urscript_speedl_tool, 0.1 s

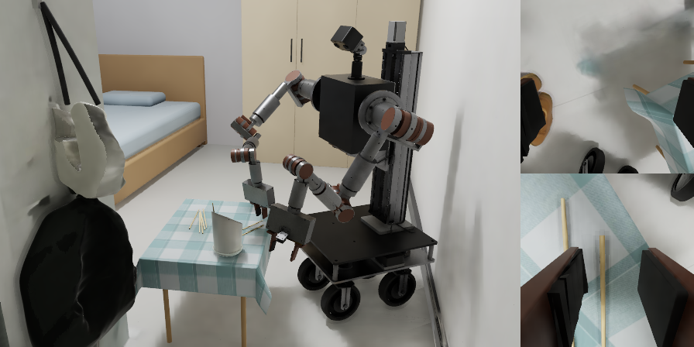R 6 856 1833, 12 99 11, 72 -1 -70, 30. L 74 763 1340, -23 97 -8, -84 -15 53, 72. Camera 923, 0 34 94, 100 0 0

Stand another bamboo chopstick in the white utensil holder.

speedl(in_tool([0.017, -0.011, 0.135, 0.05, 0.09, -0.01]), a=5) # right
rq_move(149) # right
speedl(in_tool([0.000, 0.000, 0.000, 0.00, 0.00, 0.00]), a=5) # left
rq_move(0) # left
